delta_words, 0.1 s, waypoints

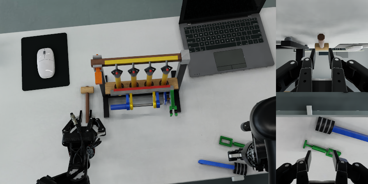R 327 1138 206, 2 98 21, -99 4 -11, 47. L -171 1176 338, -3 50 87, -100 -1 -4, 29. Camera 1212, 0 94 33, 100 0 0

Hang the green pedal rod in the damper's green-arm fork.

R right 10 away 18 tipnear 1 ccw 31 open 1 L right 0 tipaway 0 open 1
